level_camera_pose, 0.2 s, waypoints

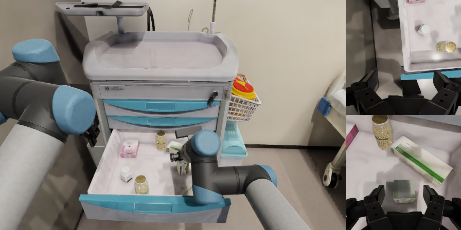R 45 616 609, -16 79 59, 96 0 26, 60. L -279 427 480, 2 99 14, 99 0 -12, 85. Camera 1270, 0 56 83, 100 0 0
R511654402484579559596500526060 L430607370502599514599500488085

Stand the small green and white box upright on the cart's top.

R511657403484579559596500526060
